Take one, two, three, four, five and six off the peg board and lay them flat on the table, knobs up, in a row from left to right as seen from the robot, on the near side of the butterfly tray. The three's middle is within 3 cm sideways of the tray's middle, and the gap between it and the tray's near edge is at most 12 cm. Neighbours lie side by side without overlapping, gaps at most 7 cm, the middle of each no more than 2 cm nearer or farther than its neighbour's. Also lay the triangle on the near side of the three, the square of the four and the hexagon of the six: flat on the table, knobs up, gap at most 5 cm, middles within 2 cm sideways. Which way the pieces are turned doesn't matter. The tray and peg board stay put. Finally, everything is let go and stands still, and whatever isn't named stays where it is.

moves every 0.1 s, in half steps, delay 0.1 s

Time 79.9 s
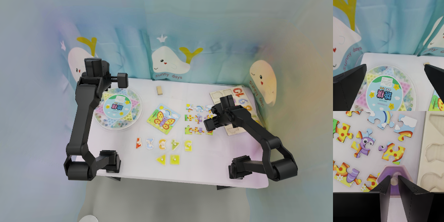C563 R562728346484594530588500548008 L434667383502562578600501497087

R411506386500428500492
R428510382499430498492
R445510382500432500492
R460510388500436500492
R475514396500440500492
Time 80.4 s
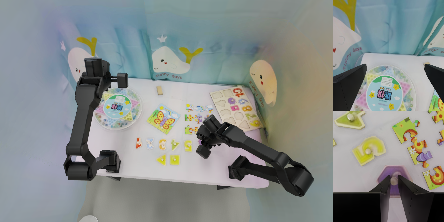C563 R545730317470594515545500589008 L434667383502562578600501497087

R486514409500446500492
R495512422500454500492
R498510438500464500492
R502508454500474500492
R503506474500484500492
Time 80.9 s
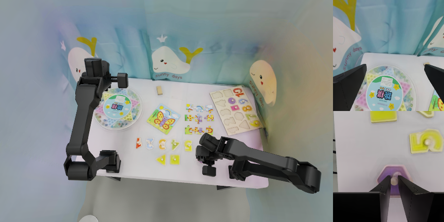C563 R543733299466594503510500600008 L434667383502562578600501497087

R502502490500494500492
hold
hold
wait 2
R500510500
R500518500
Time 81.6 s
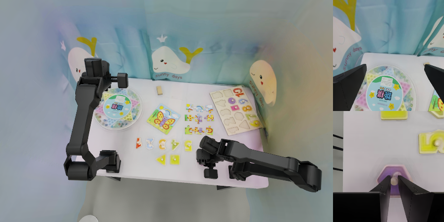C563 R544733298466594502507500600008 L434667383502562578600501497087

R500516500
R500514500
R500516500
R500514500
R500510500
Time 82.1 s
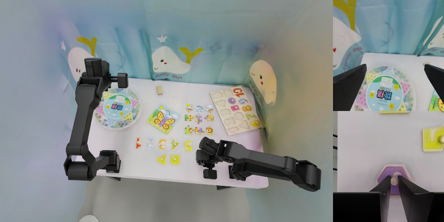C563 R544737298466594502507500600008 L434667383502562578600501497087

R499508498
R499506498500498500520
R500504500500498500520
R500502500500500500518
hold
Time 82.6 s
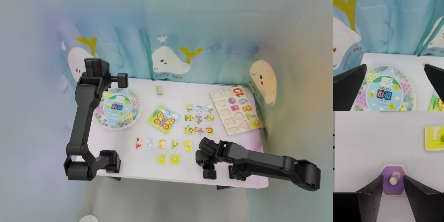C563 R544738298466594502507500600029 L434667383502562578600501497087

R499492498
R500484500
R500474500
R500470500
R500470500
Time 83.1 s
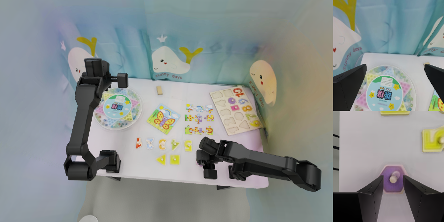C563 R544734298466594502507500600029 L434667383502562578600501497087

R500484500
R498494501
hold
hold
R500500504
R501498515504500498500
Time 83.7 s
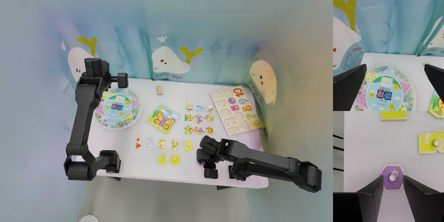C563 R544732298466594502507500600029 L434667383502562578600501497087

R503494532509500496500
R504490549513502494500
R510490564515504490500
R518490576518504487500
R529488589519504484500
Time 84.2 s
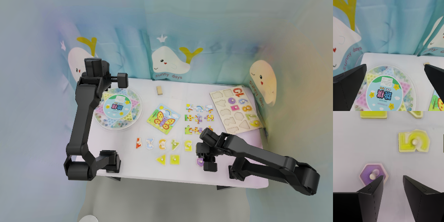C563 R545731309471595510508492599029 L434667383502562578600501497087

R539490597517504480500
R553490601515504477500
R568490605513504471500
R585492603509504469500
R600496597504504469500
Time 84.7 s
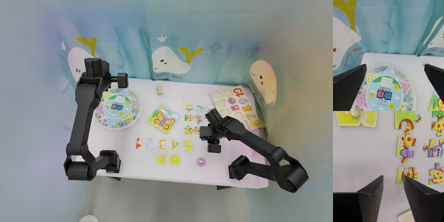C563 R558729333491597522508478597029 L434667383502562578600501497087

R614498589502504468500
R625500576497504468500
R634502563492504470500
R638502547487502473500
R639506531485502474500
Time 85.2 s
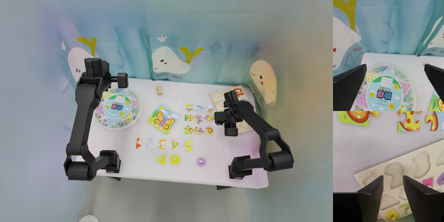C563 R592729353518597518505481598029 L434667383502562578600501497087

R634506518484502477500
R626508506482502482500
R613508497482502487500
R598508491483502488500
R579506487487502491500
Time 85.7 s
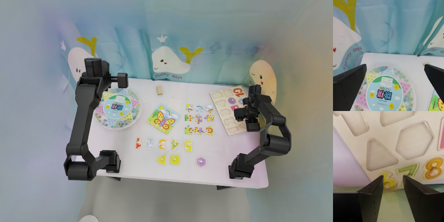C563 R621731354531595503505495600029 L434667383502562578600501497087

R556506487490500494500
R534502492494500496500
R513500498
hold
hold
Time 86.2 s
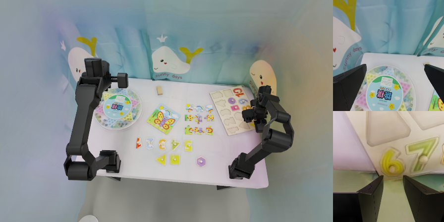C563 R629732352534594498505500600029 L434667383502562578600501497087

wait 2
R505510502
R510518502
R512520496
R508518498
R506518499
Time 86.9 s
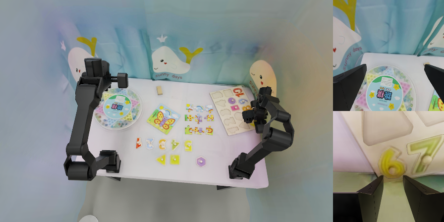C563 R631735352534594498505500600029 L434667383502562578600501497087

R503514501
R502510499
R500510500
R500506500501500502471
R499502498500500500471
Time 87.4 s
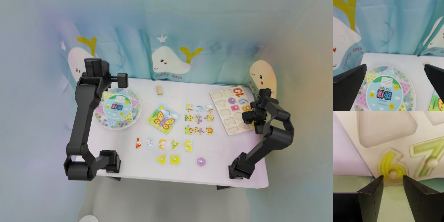C563 R632738352534594498505500600014 L434667383502562578600501497087

R499502498500500500486
R500500500500500500492
R499502498500500500492
R500502500500500500492
R499490498
R500480500
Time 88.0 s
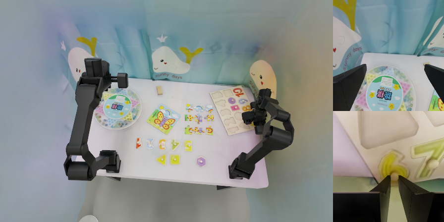C563 R631738352534594498505500600008 L434667383502562578600501497087

R500472500
R500470500
R500468500
R500480500
R501494502
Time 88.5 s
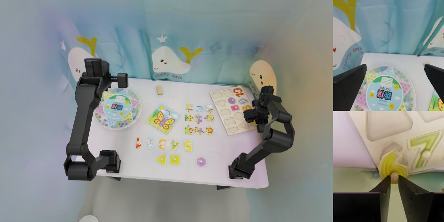C563 R631731352534594498505500600008 L434667383502562578600501497087

hold
hold
R496500502
R483500506500494500492
R464498513500488500492
R444498517500482500492
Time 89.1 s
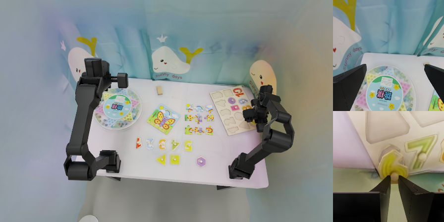C563 R628731354534594500501500600008 L434667383502562578600501497087

R427500519500476500492
R412500517500472500492
R397500513500468500492
R387500507500464500492
R382500496500460500492
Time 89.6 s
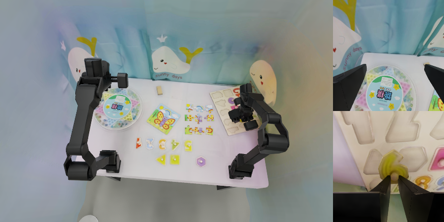C563 R605731357532594508475500597008 L434667383502562578600501497087

R377500486500458500492
R376502475500458500492
R380502466500456500492
R385502454500454500492
R394502444500456500492
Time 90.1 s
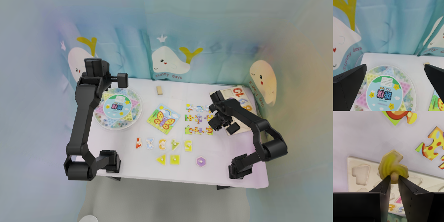C563 R575731351527594520440500580008 L434667383502562578600501497087

R402504437500456500492
R412504432500458500492
R426504432500460500492
R437504433500462500492
R450504436500466500492
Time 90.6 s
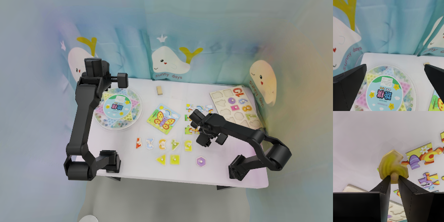C563 R554732335518594528416500554008 L434667383502562578600501497087

R460504442500470500492
R470504450501474502492
R479502457500480500492
R485502470500486500492
R489500483501492502492
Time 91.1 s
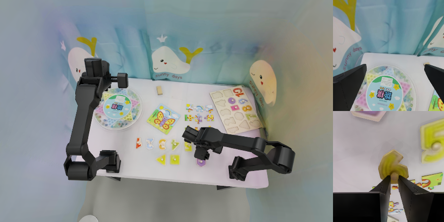C563 R547733323512594531406500535008 L434667383502562578600501497087

R497500495
hold
hold
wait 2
R500510500
R500518500
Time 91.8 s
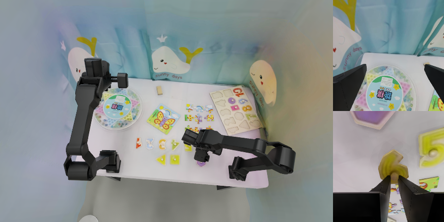C563 R547733322511594532406500534008 L434667383502562578600501497087

R500516500
R500514500
R500516500
R500514500
R500510500
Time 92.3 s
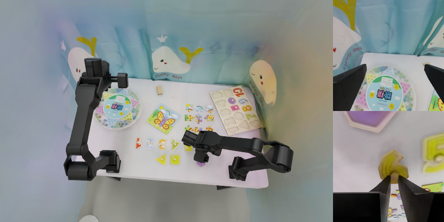C563 R547737322511594532406500534008 L434667383502562578600501497087

R500508500
R497506499500500500520
R499504498500500500520
R500500500500500500518
hold
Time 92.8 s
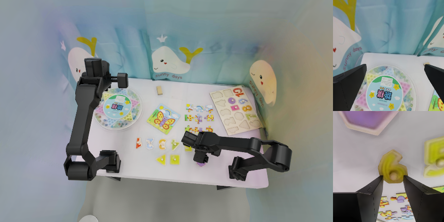C563 R547739322511594532406500534029 L434667383502562578600501497087

R500492500
R500484500
R500476500500500500540
R500472500500500500540
R500470500500500500540
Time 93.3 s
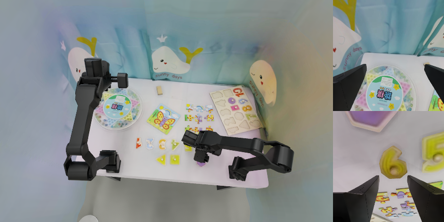C563 R547735322511594532406500534053 L434667383502562578600501497087

R498482501500500500522
R500494500500500500508
hold
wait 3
R501496506499506503500
R503484519501520511500
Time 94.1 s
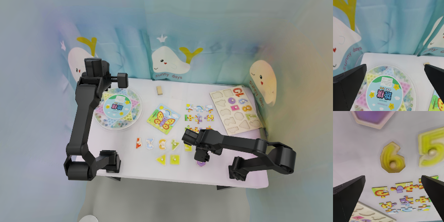C563 R547732322511594532406500534084 L434667383502562578600501497087

R510466538502542521500
R518448554504562531500
R530432565505576538500
R544420570506586544500
R557412570510590547500
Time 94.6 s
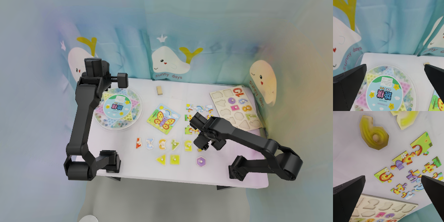C563 R551721334504595532434479572084 L434667383502562578600501497087

R572410563513590547500
R577410551515586544500
R579416537515578539500
R567428522514566533500
R555442515513550525500
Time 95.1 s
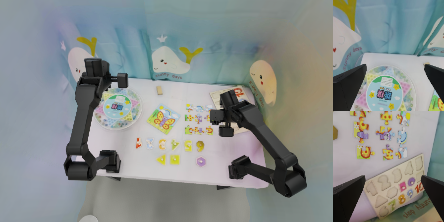C563 R570698347498590544517456588084 L434667383502562578600501497087

R532464506508530516500
R514486502504512507500
hold
hold
hold
